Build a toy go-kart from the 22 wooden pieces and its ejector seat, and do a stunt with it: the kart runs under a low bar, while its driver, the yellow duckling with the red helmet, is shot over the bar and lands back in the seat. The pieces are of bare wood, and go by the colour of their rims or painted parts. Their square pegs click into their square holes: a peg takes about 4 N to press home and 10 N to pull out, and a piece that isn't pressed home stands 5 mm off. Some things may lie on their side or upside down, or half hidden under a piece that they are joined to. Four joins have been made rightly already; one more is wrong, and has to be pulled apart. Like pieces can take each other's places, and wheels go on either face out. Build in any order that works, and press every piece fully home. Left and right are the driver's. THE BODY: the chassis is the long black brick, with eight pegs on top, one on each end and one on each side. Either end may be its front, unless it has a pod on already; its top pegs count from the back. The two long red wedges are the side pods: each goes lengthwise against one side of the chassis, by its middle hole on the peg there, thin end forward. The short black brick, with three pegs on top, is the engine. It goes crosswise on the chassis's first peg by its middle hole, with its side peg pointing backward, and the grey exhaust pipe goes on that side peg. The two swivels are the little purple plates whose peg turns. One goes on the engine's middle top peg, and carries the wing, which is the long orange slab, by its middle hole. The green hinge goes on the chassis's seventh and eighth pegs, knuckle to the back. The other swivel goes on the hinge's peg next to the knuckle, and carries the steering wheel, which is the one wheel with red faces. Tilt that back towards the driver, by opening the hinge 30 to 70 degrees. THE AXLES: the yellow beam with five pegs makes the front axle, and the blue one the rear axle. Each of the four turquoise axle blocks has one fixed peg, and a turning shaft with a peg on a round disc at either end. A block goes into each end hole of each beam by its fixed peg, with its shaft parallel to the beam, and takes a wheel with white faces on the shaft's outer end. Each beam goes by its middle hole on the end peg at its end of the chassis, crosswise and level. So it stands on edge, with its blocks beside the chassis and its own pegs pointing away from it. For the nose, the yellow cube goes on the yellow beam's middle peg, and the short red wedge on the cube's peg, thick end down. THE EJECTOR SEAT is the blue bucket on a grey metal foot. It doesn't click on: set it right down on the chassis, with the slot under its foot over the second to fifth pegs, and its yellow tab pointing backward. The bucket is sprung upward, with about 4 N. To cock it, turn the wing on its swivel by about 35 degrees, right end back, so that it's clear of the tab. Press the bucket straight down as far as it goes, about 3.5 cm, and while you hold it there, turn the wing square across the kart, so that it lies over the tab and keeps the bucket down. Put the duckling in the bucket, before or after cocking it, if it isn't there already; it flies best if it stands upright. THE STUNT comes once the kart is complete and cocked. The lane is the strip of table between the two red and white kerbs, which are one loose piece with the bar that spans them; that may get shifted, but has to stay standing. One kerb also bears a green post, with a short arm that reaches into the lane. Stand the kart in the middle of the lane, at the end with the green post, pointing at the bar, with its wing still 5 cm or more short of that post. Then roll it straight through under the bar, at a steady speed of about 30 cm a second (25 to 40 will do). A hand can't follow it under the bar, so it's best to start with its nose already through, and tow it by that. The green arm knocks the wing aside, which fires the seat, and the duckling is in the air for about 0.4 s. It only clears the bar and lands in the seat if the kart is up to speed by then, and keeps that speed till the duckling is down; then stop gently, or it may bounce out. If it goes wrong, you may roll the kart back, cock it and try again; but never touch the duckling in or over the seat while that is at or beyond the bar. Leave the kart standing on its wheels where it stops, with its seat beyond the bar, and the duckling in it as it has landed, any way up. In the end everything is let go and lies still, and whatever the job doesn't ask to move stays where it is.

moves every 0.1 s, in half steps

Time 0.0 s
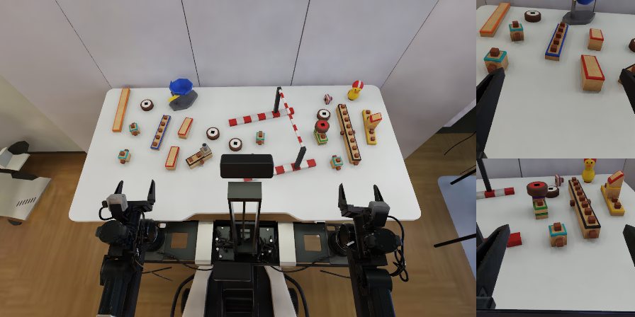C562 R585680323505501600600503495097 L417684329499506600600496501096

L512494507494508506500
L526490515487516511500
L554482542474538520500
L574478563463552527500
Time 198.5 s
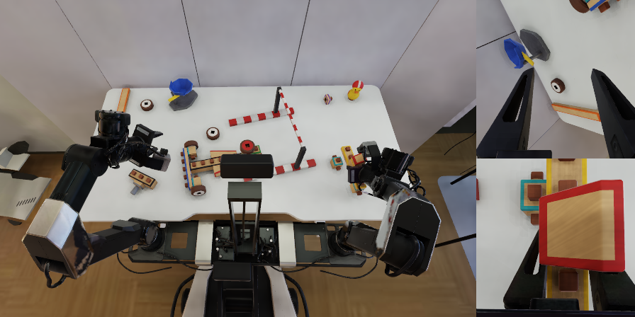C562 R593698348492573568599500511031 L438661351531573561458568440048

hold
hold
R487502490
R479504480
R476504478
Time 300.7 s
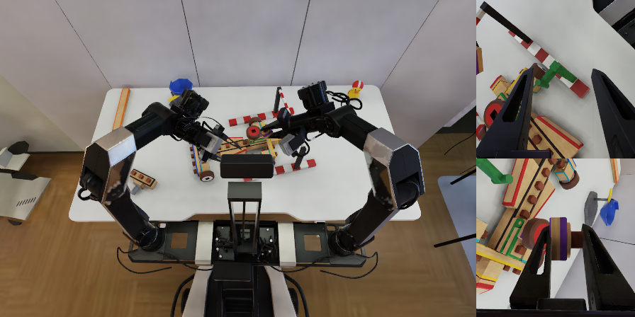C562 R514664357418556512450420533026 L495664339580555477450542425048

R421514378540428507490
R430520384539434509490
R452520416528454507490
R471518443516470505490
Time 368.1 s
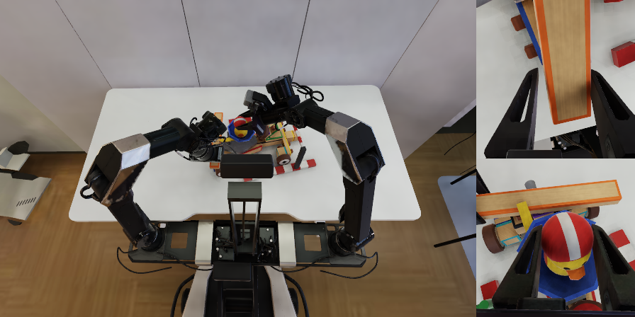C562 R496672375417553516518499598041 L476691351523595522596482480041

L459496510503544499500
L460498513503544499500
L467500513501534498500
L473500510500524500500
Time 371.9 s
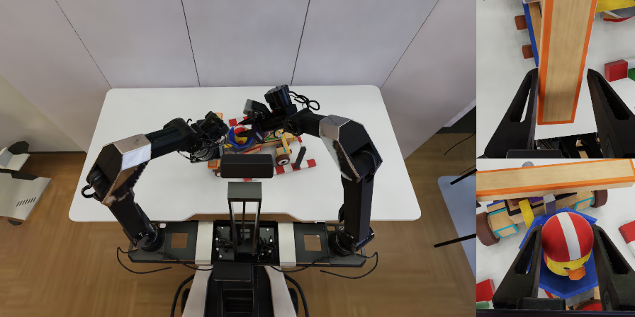C562 R496681374417554515518500598041 L477690352518594528598480503041

R512548496488504488490 L540504503499462502500
R512548496488504488490 L533504503499474502500
R512548496488504488490 L517504503499486502500
R512548496488502488490 L509504501
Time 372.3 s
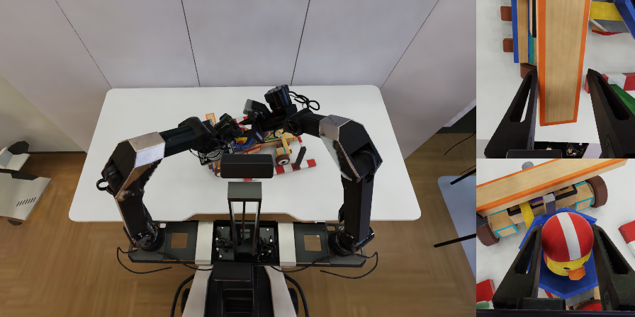C562 R496681374417554515518500598041 L482690352512595530595481524041

R512548496488502488490 L504502500
R512548496488504488490
R512548496488504488490
R512548496488504488490
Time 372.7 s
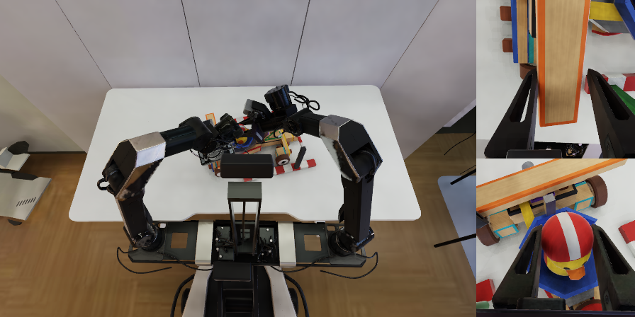C562 R496681374417554515518500598041 L482691352511595530595481524041

R512548496488504488490
R512548496488504488490
R512548496488504488490
R512548496488504488490
R506516501496502495490
R500482507504500500490
R501486505503500499522
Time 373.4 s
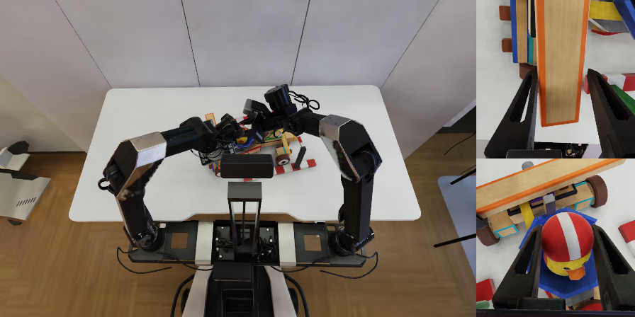C562 R496681375417554515518500598042 L483691352511595530595481524041

R501490505502500501522
R502494504502500501519
R500486500
R498480499
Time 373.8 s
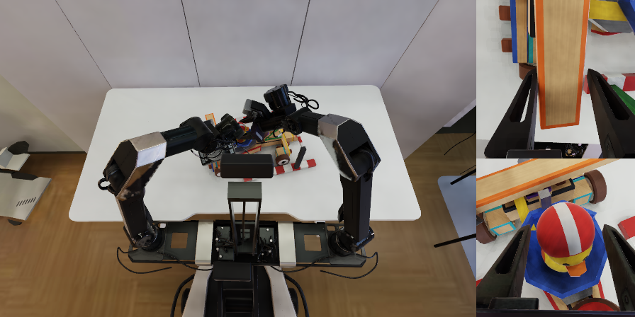C562 R496682375418556515519501598062 L483691352511595530595481524041

R500480500
R500482500
R511480497
R524478495
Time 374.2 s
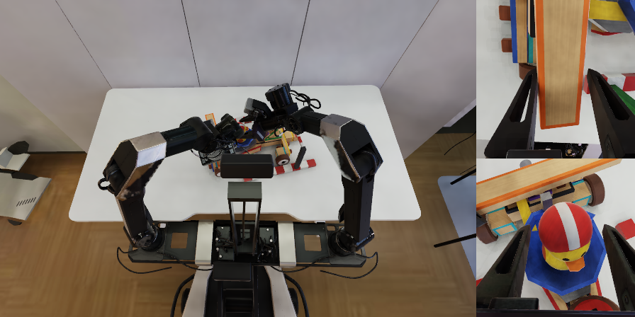C562 R497680375418554516518500598062 L483691352511595530595481524041

R542468492
R555464491
R536474494
R515490498
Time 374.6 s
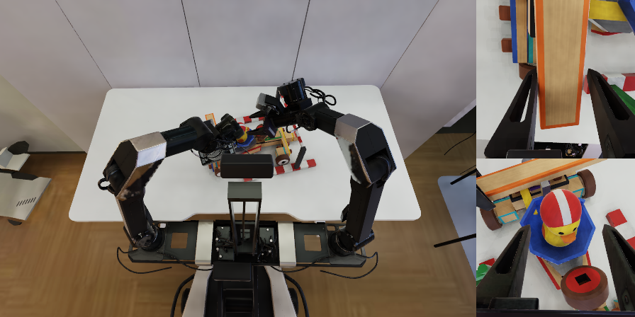C562 R505674374417554517519499598062 L483691352511595530595481524041

hold
R499504497
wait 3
R508486498 L497484493
R519470495 L494468490
R559456503482518499500 L473442491503492495500
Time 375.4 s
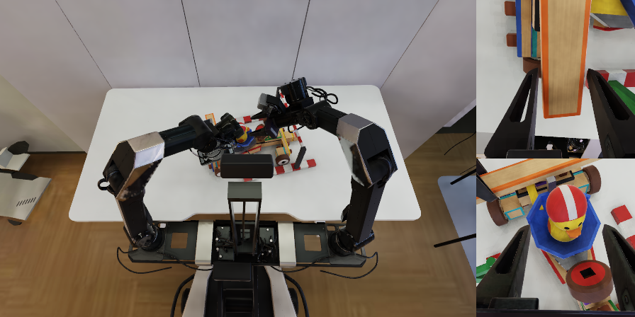C562 R508673373418556515520503598062 L481688351510595530595482525041

R599450510464538497500 L450422494507484488500
R619464520451554496500 L415424505512470479500
R616480520445562495500 L389436518515460474500
R607496520443566494500 L371448516518456474500
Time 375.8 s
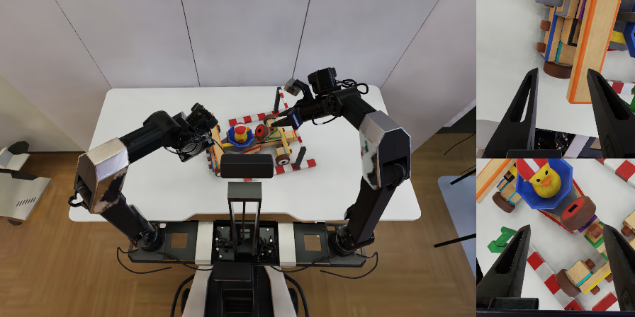C562 R529668375427565521554535577062 L466676353514591538586469542041

R600500520445568495500 L370450511520454475500
R588506520446570496500 L370450504523454477500
R581512520448572497500 L371450502527454479500
R569520518451572496500 L377454496527458481500
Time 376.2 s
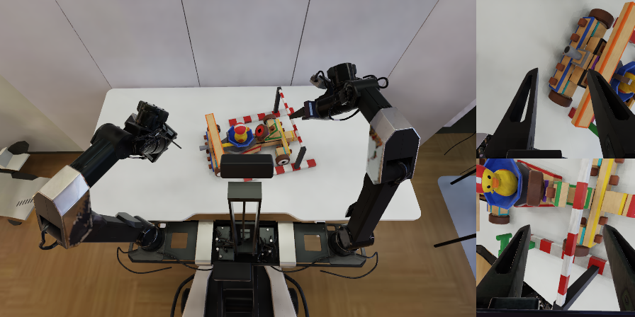C562 R546670378442577526581554523062 L442667354512583555564451559041

R562524516454572496500 L382456495528458484500
R549530515455574497495 L414468493521468489500
R541536513457576498495 L443480494515480495500
R526542511461576495500 L474492496508492498500
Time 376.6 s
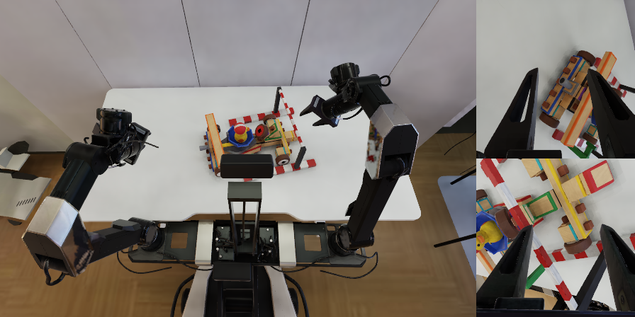C562 R554676380456586527580551468057 L428662354507575566551441563041

R519546511464578495500 L489498498
R502552508465578496500
R493558508468578495500
R478570506474572494500
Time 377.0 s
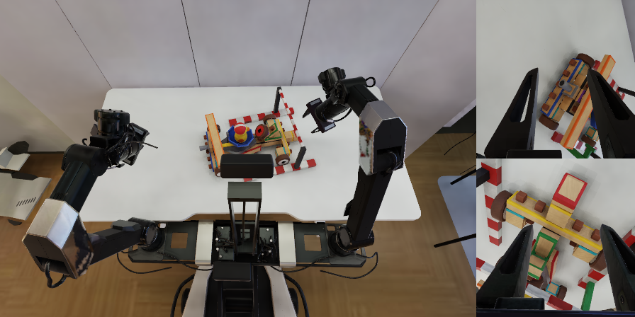C562 R557687382477594524540532414057 L427662354506574566549440563041

R466576506476568493500
R471568501486536496500
R484554504495508497500
R499526502
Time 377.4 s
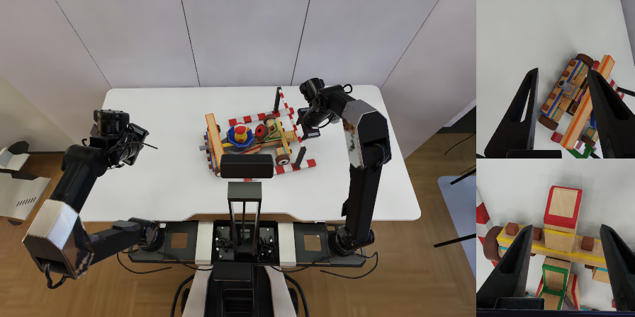C562 R553699383485597520520523405057 L426662354506574567549440563041

R499508502
hold
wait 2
R500512507
R500522512503502499500
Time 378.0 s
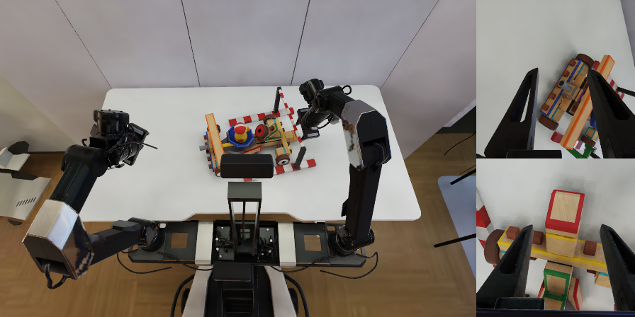C562 R553700384485596521519524405057 L426662354506574567549440563041

R500530512
R500520504
R498516503
R498514503
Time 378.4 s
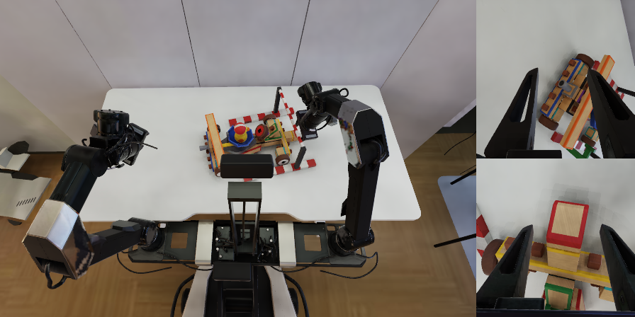C562 R553704385485596522518524405057 L426662354506574567549440563041

R498516503
R496518502
R496514502
R497512501
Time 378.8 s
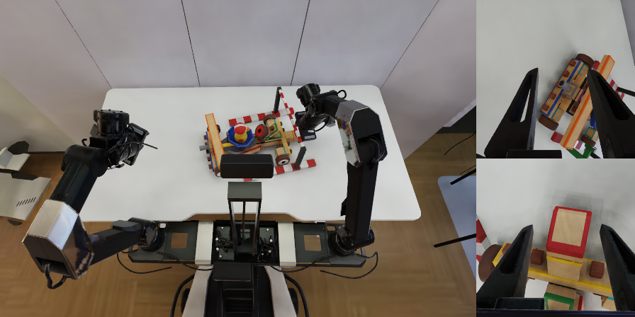C562 R552706386485597522518524405057 L426662354506574567549440563041

R499512502
R499510502500500500495
R500506500500500500495
R500502500500500500494
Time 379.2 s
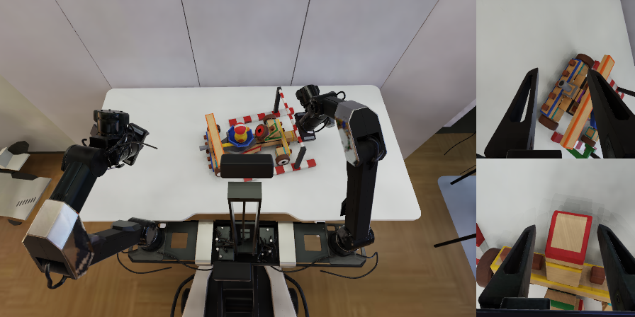C562 R552708386485597522518524405052 L426662354506574567549440563041

R500500500500500500494
R499500502500500500494
R500500500500500500494
R500500500500500500494
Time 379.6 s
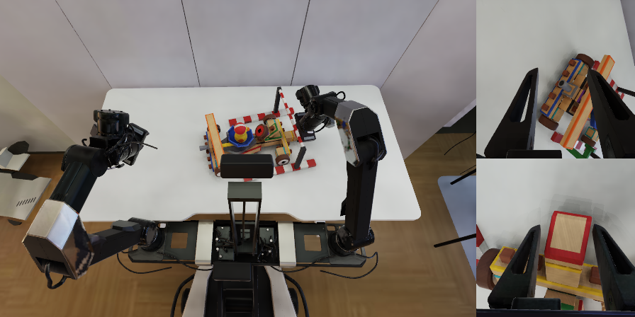C562 R552708386485597522518524405044 L426662354506574567549440563041

R500500500500500500494
R499498502500500500494
R500500500500500500494
R500500500500500500494
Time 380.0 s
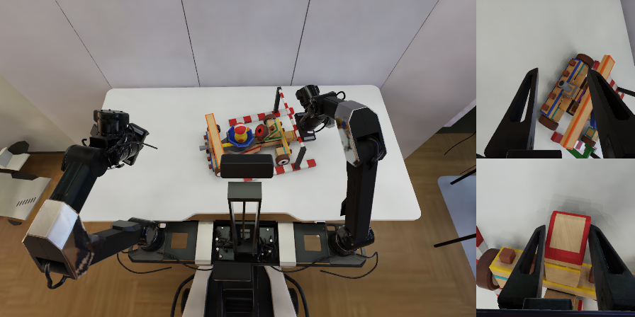C562 R552708386485597521518524405036 L426662354506574567549440563041

R499500502502500501494
R499498502502500501494
R499498502502500501495
R499500502500500500495
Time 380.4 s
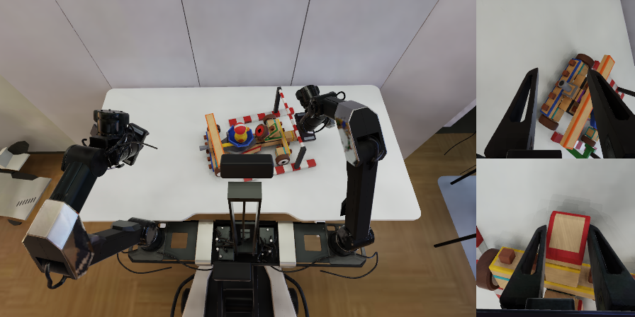C562 R552708386485597521518524405034 L426662354506574567549440563041

R499500502500500500507
hold
hold
hold
R519500504
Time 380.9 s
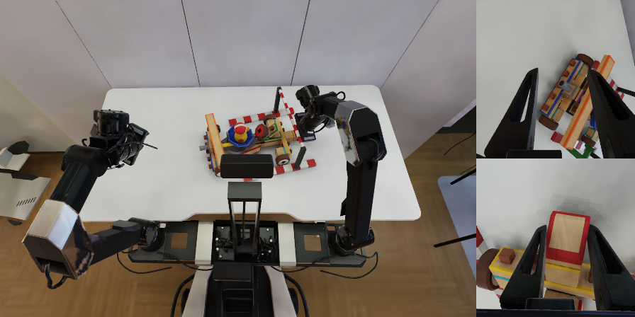C562 R552708386485597521519524405034 L426662354506574567549440563041

R539500509499500497500
R580500518500502493500
R615500527502504489500
R646500533502506485500
